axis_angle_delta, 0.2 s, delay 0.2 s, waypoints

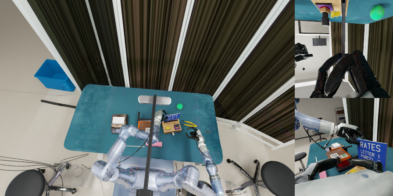R 355 -289 219, 38 93 0, 92 -38 -13, 28, tips -10 94 117, -24 119 144, -25 78 85, -39 80 71, -56 81 63. L 494 -140 178, 26 -93 -25, 96 27 0, 5, tips 27 97 113, 53 107 136, 40 78 77, 54 79 64, 69 81 54. Camera -84 1 1346, 54 3 -84, 8 -100 2

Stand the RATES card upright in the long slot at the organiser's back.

right position: -0.1 -5.0 -0.4; rotation: -0.98 -0.20 -0.01 27.7; gripper: 3.5; thumb: 0.0 0.0 -0.1; index: 0.0 0.0 0.0
left position: -0.1 -0.3 -0.7; rotation: 0.99 -0.15 -0.01 0.6; gripper: 0.0; thumb: 0.0 0.0 0.0
